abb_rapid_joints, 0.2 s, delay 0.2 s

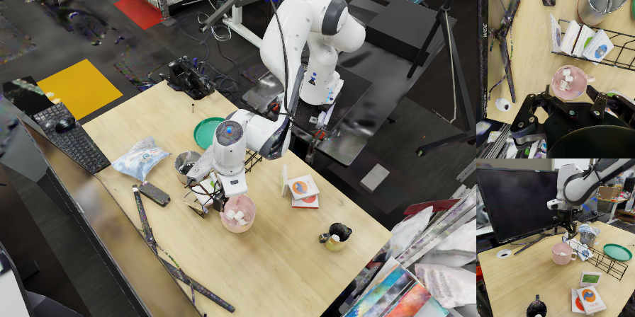R joints 5 35 4 -92 -4 129 -90, 694 101 162, 2 -1 -100, -98 -18 -2, 88. Camera 1074 466 1150, -44 -37 -82, -65 76 0
MoveAbsJ [4.8,35.3,4.4,-91.6,-4.0,129.2,-90.3], vmax, fine, tool0;
g_MoveTo 88.2;

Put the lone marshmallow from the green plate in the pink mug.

MoveAbsJ [3.8,33.7,5.3,-93.3,-3.6,127.6,-90.7], vmax, fine, tool0;
g_MoveTo 88.1;
